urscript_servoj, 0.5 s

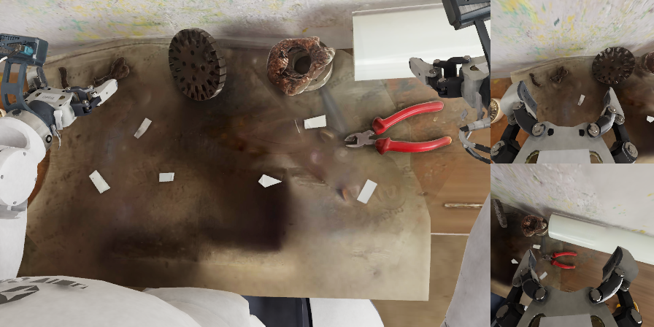R joints -95 -80 116 -118 -60 -33 72, 447 -330 241, 76 24 -60, 29 -96 -1, 126. L joints 104 -85 -90 -108 82 -8 -40, 461 251 169, 81 -12 -58, -15 -99 0, 126. Camera 150 -199 850, 22 22 -95, 5 -97 -22
servoj([-1.6530, -1.3909, 2.0291, -2.0633, -1.0421, -0.5682, 1.2603]) # right
rq_move(0) # right
servoj([1.8178, -1.4761, -1.5678, -1.8820, 1.4379, -0.1408, -0.7023]) # left
rq_move(0) # left

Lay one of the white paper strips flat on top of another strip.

servoj([1.7233, -1.4241, -1.5417, -1.8020, 1.3697, -0.2439, -0.9282]) # left
rq_move(145) # left
